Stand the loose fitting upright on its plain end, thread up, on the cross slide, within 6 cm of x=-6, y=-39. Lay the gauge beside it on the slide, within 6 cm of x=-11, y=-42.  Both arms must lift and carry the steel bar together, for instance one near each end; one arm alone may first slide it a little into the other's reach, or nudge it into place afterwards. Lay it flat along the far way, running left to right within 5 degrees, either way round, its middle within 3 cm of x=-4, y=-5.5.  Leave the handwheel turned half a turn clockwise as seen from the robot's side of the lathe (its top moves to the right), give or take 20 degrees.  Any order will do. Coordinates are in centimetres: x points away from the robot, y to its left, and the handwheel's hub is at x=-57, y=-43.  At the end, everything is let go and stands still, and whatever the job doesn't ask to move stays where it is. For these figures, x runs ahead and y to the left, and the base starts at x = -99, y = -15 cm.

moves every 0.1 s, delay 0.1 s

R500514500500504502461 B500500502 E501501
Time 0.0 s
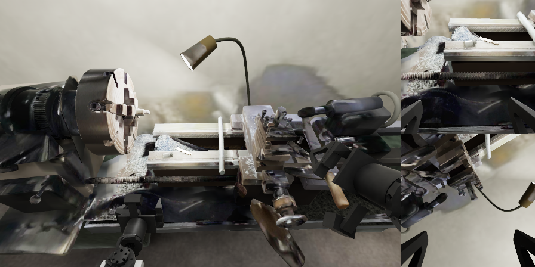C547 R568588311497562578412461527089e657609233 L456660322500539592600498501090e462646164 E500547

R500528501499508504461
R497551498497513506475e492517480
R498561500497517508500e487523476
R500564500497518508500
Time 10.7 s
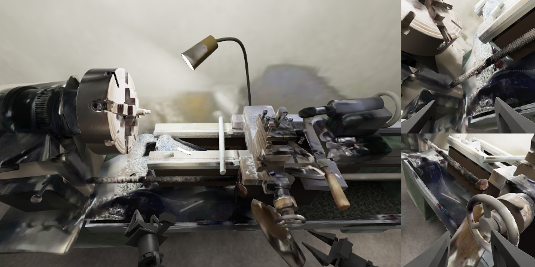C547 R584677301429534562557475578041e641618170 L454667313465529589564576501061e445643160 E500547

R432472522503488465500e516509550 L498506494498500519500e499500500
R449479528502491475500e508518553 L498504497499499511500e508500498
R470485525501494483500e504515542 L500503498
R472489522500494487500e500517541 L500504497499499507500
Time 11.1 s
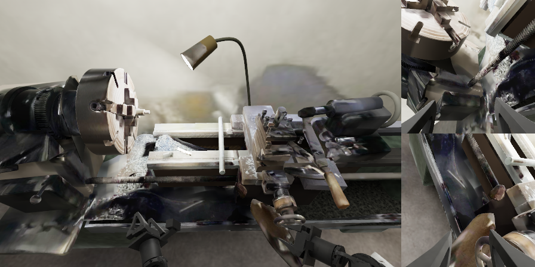C547 R564672304439558555535457583039e646619179 L453668312460521589547588500061e444642160 E500547

R471492520499494490500 L499503497499500508500
R478493517499496493500 L499503499499500504500e514500495
R480494518498497494500e492516532 L499502498499500507500e518500494
R477496518497497494500 L501502496500499507500
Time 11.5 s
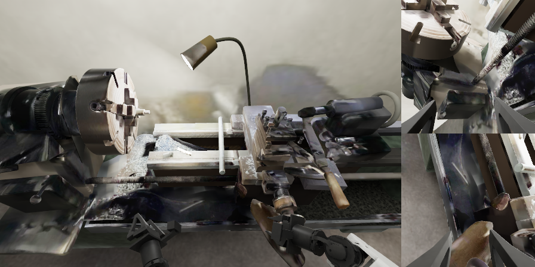C547 R555672309445567549523455586039e644624192 L452669311457518588539592500061e445642160 E500547

R480495515497498496500 L505506496
R481495517497498495500 L499506495498499508500
R480498517497498494500 L497502497499499508500e516499495
R482497515497498495500 L499502499500501503500e523499493
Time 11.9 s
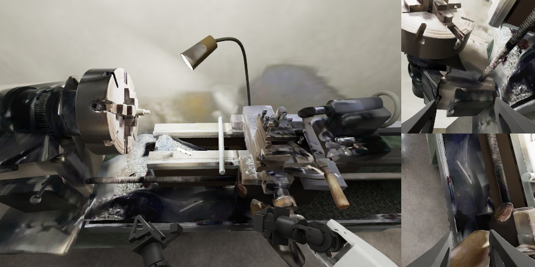C547 R546672313449574544515458589039e640630203 L453670310455515588530595499061e449642159 E500547

R466496524494497493500 L500504496499499506500
R451501531490496489500 L504506492498499514500
R434503541486497487500e441527596 L499507492498499519500e510499497
R417501550483497486500e423526612 L496507493498500519500e516499496
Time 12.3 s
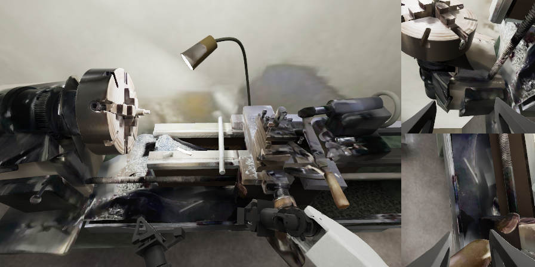C547 R537674317454581537509463592039e634635216 L453671308453509588515599498061e454642157 E500547

R405501556478499486500e406521624 L498508492498499518500
R394502562474500485500e389514634 L503511491497499517500
R387501565472502486500e377506634 L500508493498499516500e518499497
R381498567470504487500e367497633 L498505495499500516500e525498496
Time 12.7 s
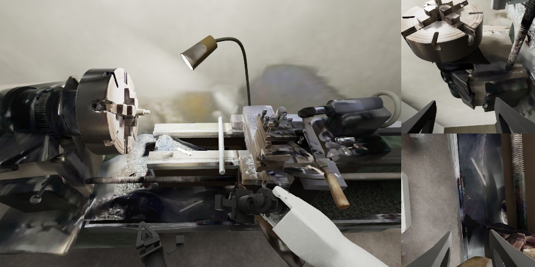C547 R524678325461588526506474596039e620641233 L452673306451498587489599496061e457642157 E500547

R386494563471504489500e370491620 L499505495499499511500
R392491557473505490500e376485607 L506508494498500507500
R409487546478504492500e397483587 L501504497499500504500e518498497
R426486534483503494500e419483568 L497501499e517498498
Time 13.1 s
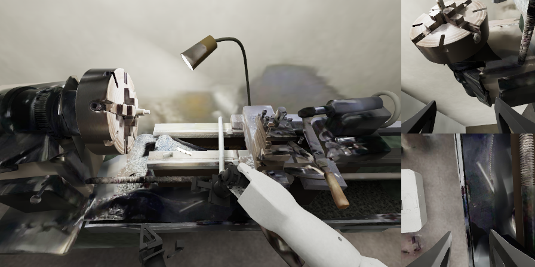C547 R508682336469594511507491599039e600643253 L452674305452492587474596495061e463642156 E500547

R444485524488502497500e441485549 L500502498
R463485516493501499500e463488531 L507501499
R484488509
R501497500
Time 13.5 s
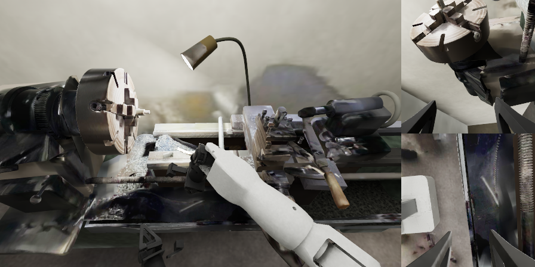C547 R489677343472596501508501600039e581639267 L452674304451492587473596494061e467642155 E500547

R508504499
R506503499
R504501499
R503500499
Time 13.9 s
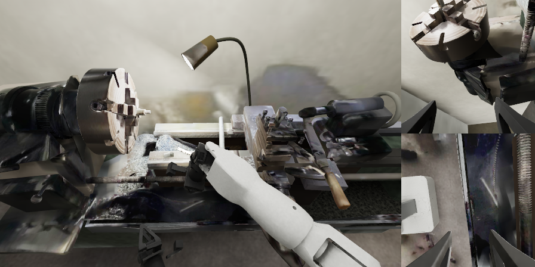C547 R490677343472596501508501600039e581639267 L452674304451492587473596494061e467642155 E500547

R503500499
R503500499
R503500499
R502500499
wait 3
B503504496
B506508493
B509511491
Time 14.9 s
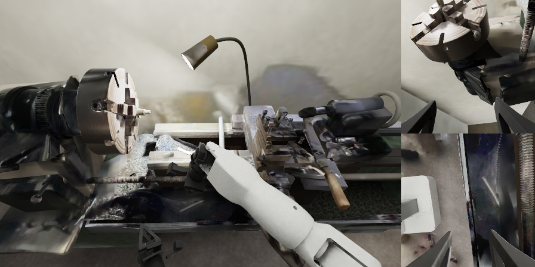C547 R490678343472596500509503600039e582639267 L452674304451492587473596494061e467642155 E500547

B511514490
B513515490
B513515490
B513516490
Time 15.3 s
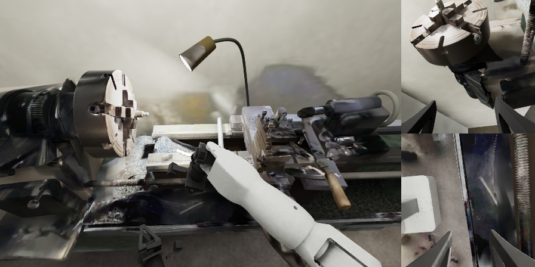C546 R491674345472596500510503599039e582636268 L452671306452492588473596495061e465638158 E500547

B513516490
B513516490
B513516490
B513515490
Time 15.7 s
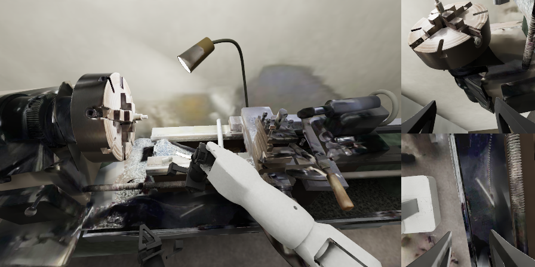C546 R488677339472596500509503600039e579639264 L449674301452492587473596494061e463641152 E500547

B513515490
B513515490
B513515490
B513516490
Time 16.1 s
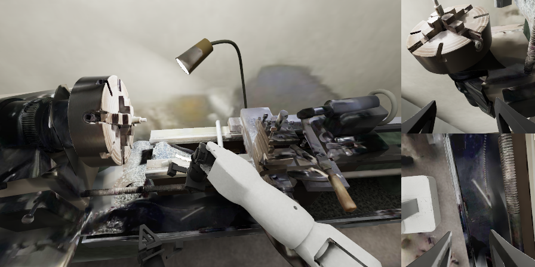C547 R490680341472596500509503600039e581642265 L452677303452492587473596494061e465644154 E500547

B513516490
B513516490
B513516490
B513515490
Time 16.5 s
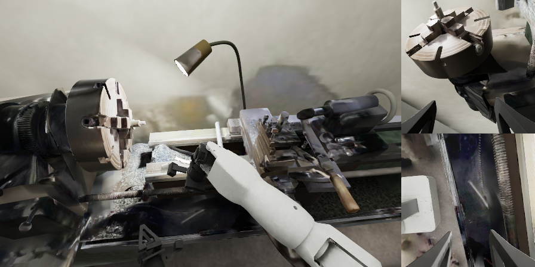C547 R488677343472596500510503599039e578638267 L449674305453492588473596495061e462641156 E500547

B513515490
B512515490
B512516490
B512516490
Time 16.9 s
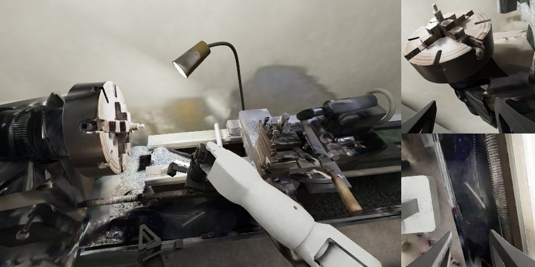C546 R486676346472596500510503599039e576637269 L447673308453492588473596495061e460640159 E500547

B513516489
B513516489
B513515490
B513515490
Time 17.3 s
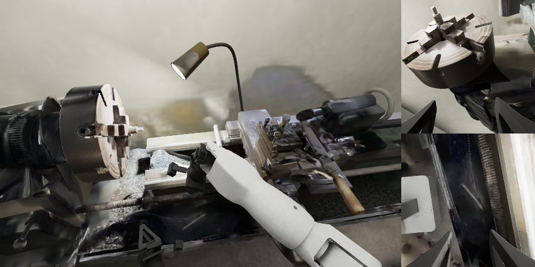C546 R489675344472596500511503599039e578636267 L449672307453492588473596495061e460639158 E500547

B513515490
B513516490
B513516490
B513516490
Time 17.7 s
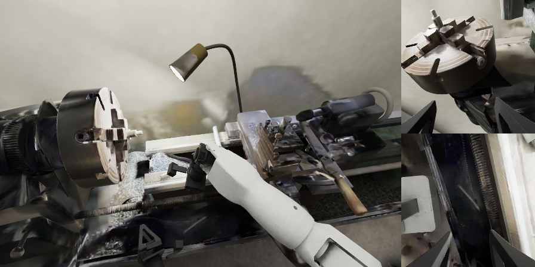C547 R491678344472596501512503599039e580639266 L451674306454492588473596495061e461641157 E500547

B513516490
B513516490
B513516490
B513516490
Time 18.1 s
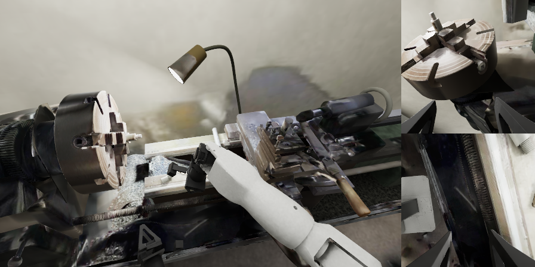C547 R492676343472596500510503599039e582638267 L453673305453492588473596495061e465640156 E500547

B513515490
B512515489
B512515490
B512516490
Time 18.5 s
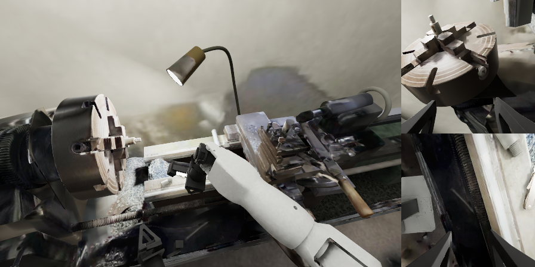C546 R492676346472596500508503600039e584638271 L454673307451492587473596494061e469640158 E500547

B513516490
B513516490
B513516490
B513516490
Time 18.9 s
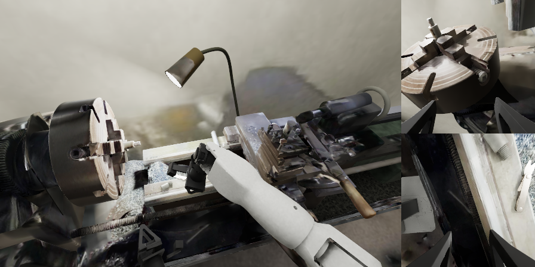C547 R491680345472596500510503599039e581641268 L452677306452492587473596495061e465644157 E500547

B513516490
B513516490
B513516490
B512515490
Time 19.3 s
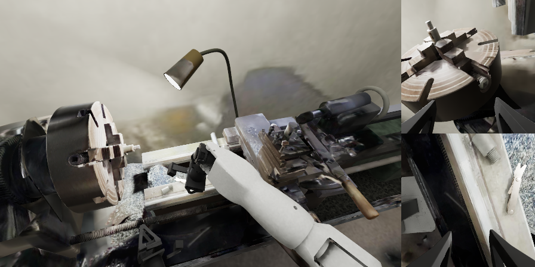C547 R490676343472596500510503599039e580637266 L451672304452492588473596495061e464639156 E500547

B512515489
B512515490
B513516490
B513516490
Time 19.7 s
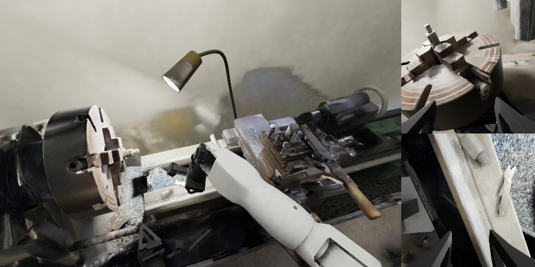C546 R491675346472596500510503599039e582636270 L453672308452492587473596495061e466639159 E500547

B513516490
B513516490
B513516490
B512516490
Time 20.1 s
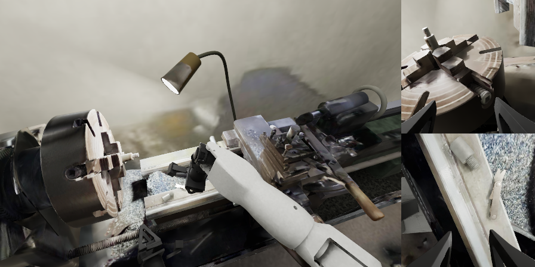C546 R494677345472596500510503599039e584638269 L455674307452492588473596495061e468641158 E500547

B512516490
B512516489
B513515489
B513515490
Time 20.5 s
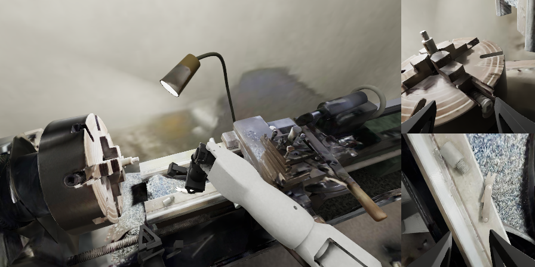C546 R489673344472596500510503599039e579634267 L450670306453492588473596495061e462637157 E500547

B513516490
B513516490
B513516490
B513516490
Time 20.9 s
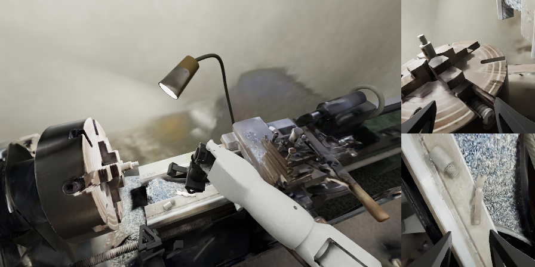C546 R487675344472596500509503600039e578637268 L448672305452492587473596494061e462639157 E500547

B512516490
B509512493
B506508496
B503504498
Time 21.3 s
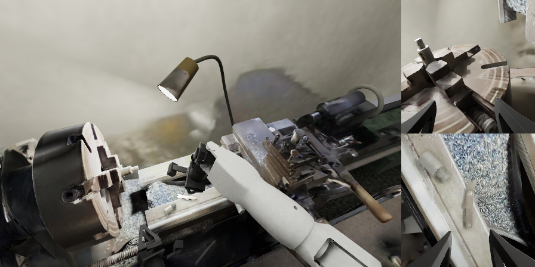C546 R491675343472596500510503599039e581636266 L452671305453492588473596495061e464639156 E500547

hold
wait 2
R500512499
R500525498500501500500
R500539495499502501500
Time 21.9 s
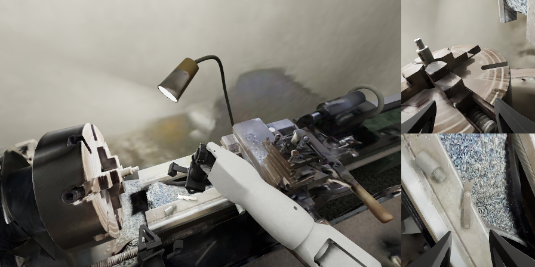C546 R492677344473596501512502599039e580637265 L452671305453492588473596495061e464639156 E500547

R495544492e475518471
R492535492e473515475
R487524490
R489513495
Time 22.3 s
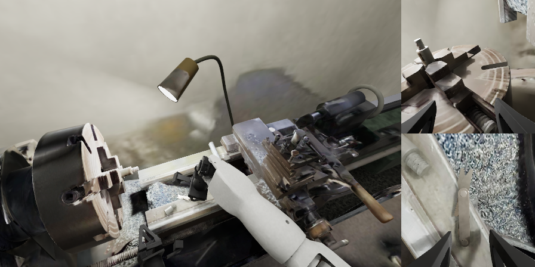C546 R492693342473596500514504599039e574642257 L452671305453492588473596495061e464639156 E500547

R494506502
R497502503501501500461e489503494
R499500502501501500461e491503494
R496500497500500501477
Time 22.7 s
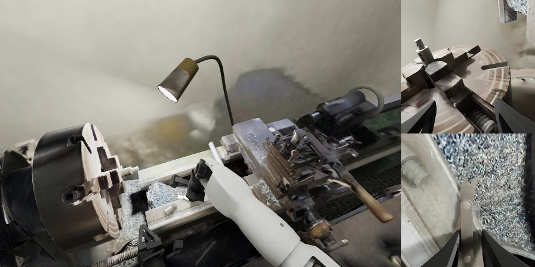C546 R491695343472596502515503599017e570643255 L452671305453492588473596495061e464639156 E500547

R496500496499499501489
R497500498499499500489
R498500498500499500489
R498500498
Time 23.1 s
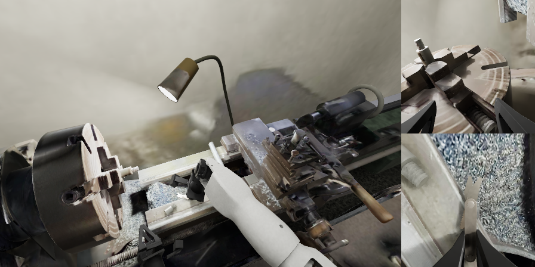C546 R491695343472596501515503599011e569644254 L452671305453492588473596495061e464639156 E500547

R498500499
hold
R498500499
R498500499
R498500499
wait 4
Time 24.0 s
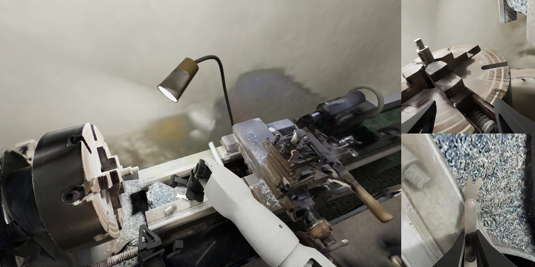C546 R490695343472596501514503599011e569644254 L452671305453492588473596495061e464639156 E500547

hold
R501485500
R501470501
R513459516499489499490
R527454536500479498490e516474546
R544459555500474496490
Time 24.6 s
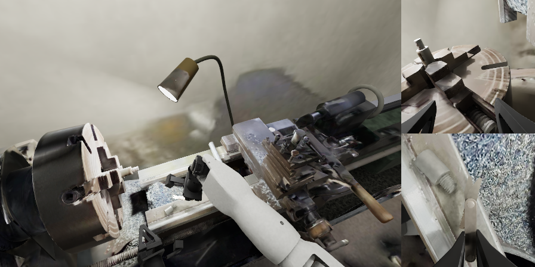C546 R489686340472596493502508600011e571641259 L452671305453492588473596495061e464639156 E500547

R549465560501473495490
R548471555499471495490e517454557
R549472554498470494490e514450556
R556471558498469493490e511446554
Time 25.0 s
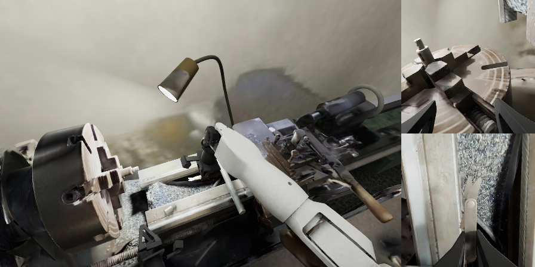C546 R503676357479597485471508595011e576630276 L452671305453492588473596495061e464639156 E500547

R564468565499468493490e507442553
R570466569500468493490e504440550
R574466570501468492490e500439547
R577470568501472492490e498442541
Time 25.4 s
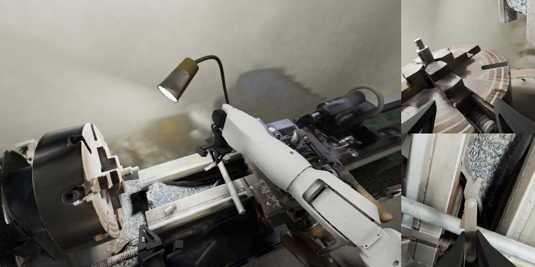C546 R520671373494597477437515576011e578613292 L452671305453492588473596495061e464639156 E500547

R577473565501475492490e494445535
R577478560503480492490e492451529
R574481555504485493490e489457524
R555491541505493495490
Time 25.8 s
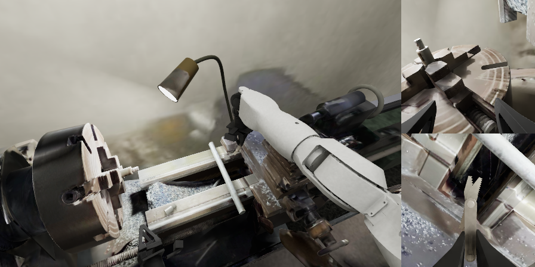C546 R549666393511597478419522554011e576597303 L452671305453492588473596495061e464639156 E500547

R539503528504497496490
R516512512502498498490
R501513503
R493509503
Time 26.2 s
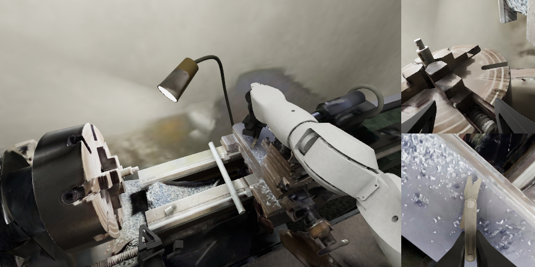C546 R565669402517597483417524551011e569589307 L452671305453492588473596495061e464639156 E500547

R495504502e471490502
R495502501
R495504499
hold
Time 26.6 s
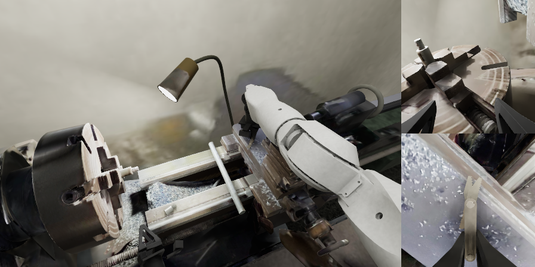C546 R561670403518597484416523550011e560587308 L452671305453492588473596495061e464639156 E500547

R501502500
R502502499
R503502499e505502500
R503502500e506502500
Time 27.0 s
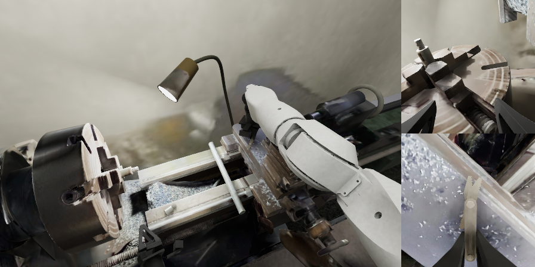C546 R561670403517597484416523550011e559586308 L452671305453492588473596495061e464639156 E500547

R502502500
R502501500
R502502500
R502502500
